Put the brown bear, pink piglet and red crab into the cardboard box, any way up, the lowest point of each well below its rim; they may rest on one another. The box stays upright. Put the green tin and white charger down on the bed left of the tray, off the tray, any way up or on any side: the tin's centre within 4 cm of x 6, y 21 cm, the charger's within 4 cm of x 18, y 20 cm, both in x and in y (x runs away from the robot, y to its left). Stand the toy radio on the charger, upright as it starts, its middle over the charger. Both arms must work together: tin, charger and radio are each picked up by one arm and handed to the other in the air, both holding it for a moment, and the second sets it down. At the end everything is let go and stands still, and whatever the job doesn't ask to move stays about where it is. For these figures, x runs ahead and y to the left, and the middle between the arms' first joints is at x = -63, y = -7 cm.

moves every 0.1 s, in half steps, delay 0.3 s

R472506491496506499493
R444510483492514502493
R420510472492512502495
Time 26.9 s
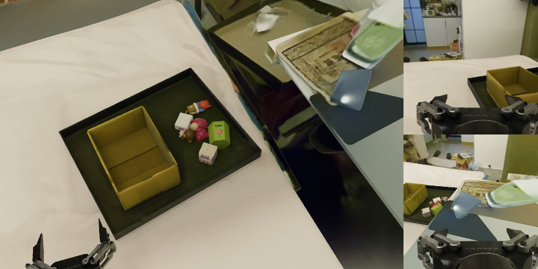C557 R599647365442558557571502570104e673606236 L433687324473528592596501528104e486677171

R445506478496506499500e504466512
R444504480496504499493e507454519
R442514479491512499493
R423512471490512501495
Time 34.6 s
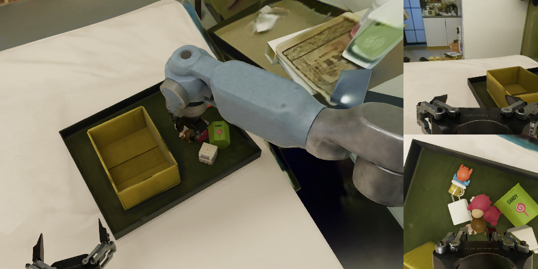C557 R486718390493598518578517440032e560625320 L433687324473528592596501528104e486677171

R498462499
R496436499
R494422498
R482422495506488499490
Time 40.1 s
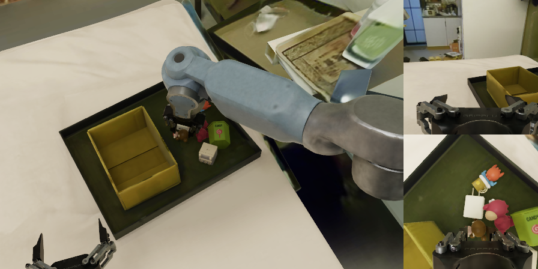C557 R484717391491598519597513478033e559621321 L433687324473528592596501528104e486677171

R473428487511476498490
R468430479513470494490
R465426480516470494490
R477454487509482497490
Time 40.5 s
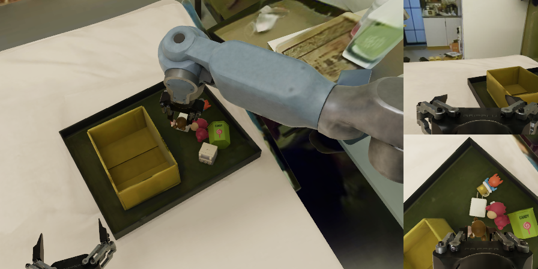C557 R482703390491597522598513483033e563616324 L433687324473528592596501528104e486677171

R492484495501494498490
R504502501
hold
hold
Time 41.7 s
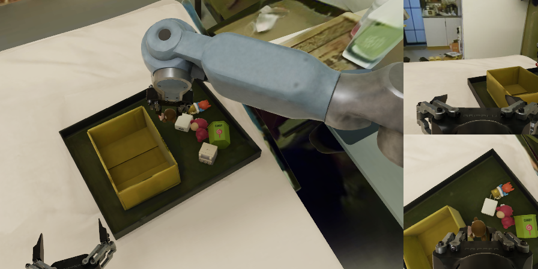C557 R477692387490596528600509502033e564611326 L433687324473528592596501528104e486677171

R460498452506470494490e484472502
R462498456505476496490e483470501
R467506459507474493490
R463520454507468493490
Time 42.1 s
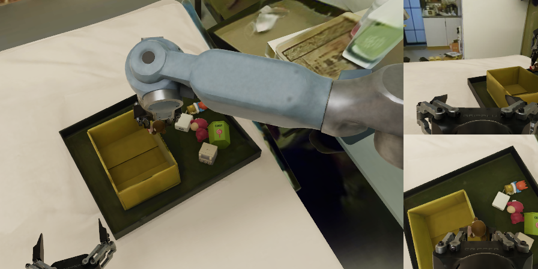C557 R468692376488595529597505522033e562609325 L433687324473528592596501528104e486677171

R469516460505476496490
R487538480501492498490e488498497
R496560492e486506493
R497564493
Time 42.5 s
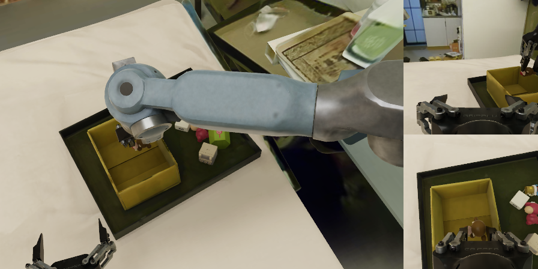C557 R462694369487594531592500538033e559607325 L433687324473528592596501528104e486677171

R498540496
R500532500
R500534500
R501536498e492502497
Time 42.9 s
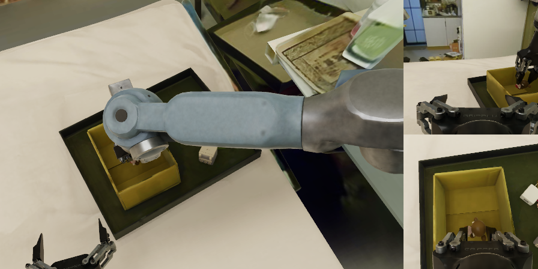C557 R461704367487594531592499540033e556609323 L433687324473528592596501528104e486677171

R501530498e492496497
R501518506
R501516503
R500518500
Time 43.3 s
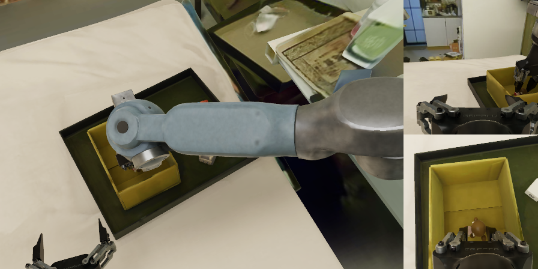C557 R460710366487594531592500540033e554611322 L433687324473528592596501528104e486677171

R499518497
R500516500
R498514499
R500510500500498500514
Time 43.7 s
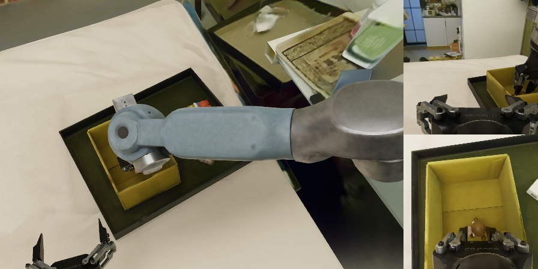C557 R461714367487594531592499540033e553611322 L433687324473528592596501528104e486677171

R500506500500498500513e499492502
R500502500499500502511e499492502
hold
hold
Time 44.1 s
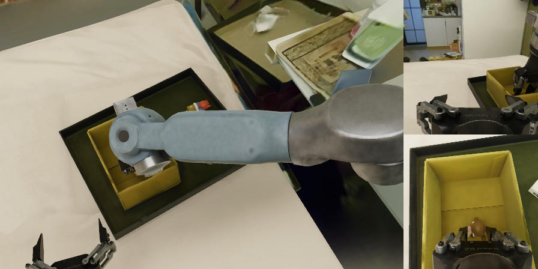C557 R461715367487594531591499541038e553612321 L433687324473528592596501528104e486677171

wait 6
R500468500
R500436500
R499398504
R502384504
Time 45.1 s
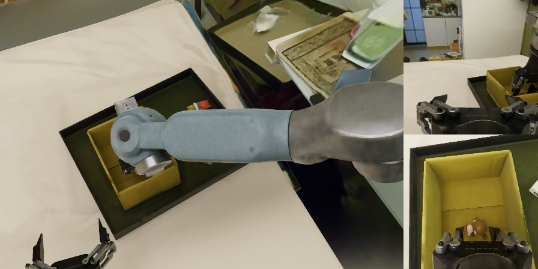C557 R461714366487594530592500540045e554609322 L433687324473528592596501528104e486677171

R522418521502494501509
R544458536500490500509e553484518
R561482542499490497506e558494517
R531488523
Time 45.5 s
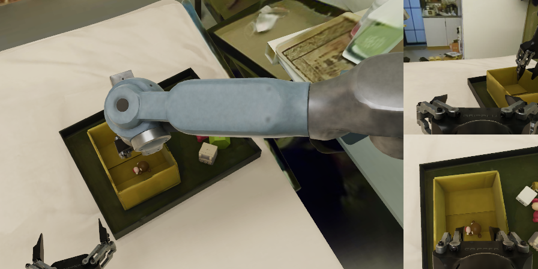C557 R462696368486594530591500541046e558602325 L433687324473528592596501528104e486677171

R530498520500494500505
R543506529498490499505
R564508549499492497500
R543504533
